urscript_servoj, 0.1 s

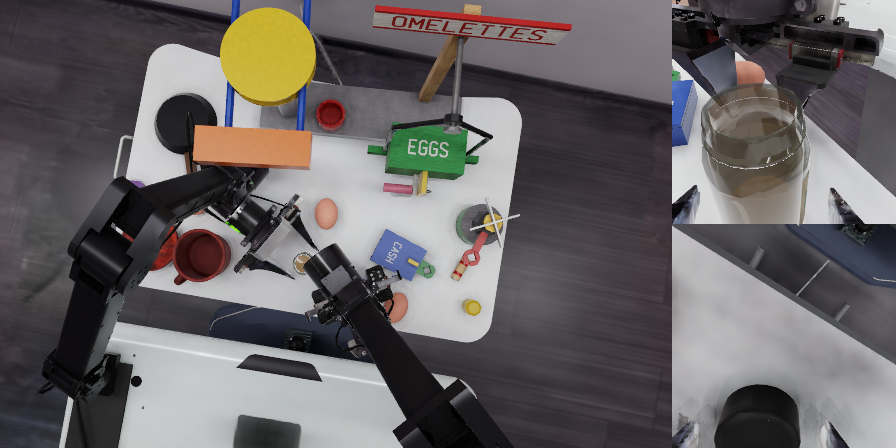R joints 47 106 50 -35 1 -165, 193 -102 25, -1 -1 -100, -52 85 0, 57. L joints -26 141 77 -44 78 111, 236 -4 50, -50 -84 -18, -86 51 0, 63. Camera 262 -67 999, 5 1 -100, 16 -99 0
servoj([0.8252, 1.8509, 0.8777, -0.6039, 0.0198, -2.8728]) # right
rq_move(89) # right
servoj([-0.4541, 2.4556, 1.3393, -0.7759, 1.3538, 1.9357]) # left
rq_move(72) # left

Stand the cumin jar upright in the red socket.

servoj([0.8197, 1.8701, 0.8697, -0.5646, 0.0204, -2.8753]) # right
rq_move(91) # right
servoj([-0.4578, 2.4766, 1.3385, -0.7328, 1.3603, 1.9058]) # left
rq_move(75) # left
